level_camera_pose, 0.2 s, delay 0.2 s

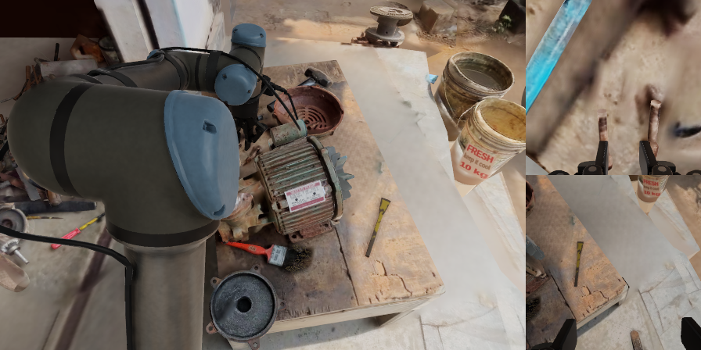R 340 342 108, 20 87 45, 91 0 -40, 87. L -56 735 599, -7 99 -15, 86 -1 -50, 29. Camera 781, 0 83 56, 100 0 0
R585585277520587545591500460087 L486684400493599485586499450029

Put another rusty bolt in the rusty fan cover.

L479686396490598480589500454030
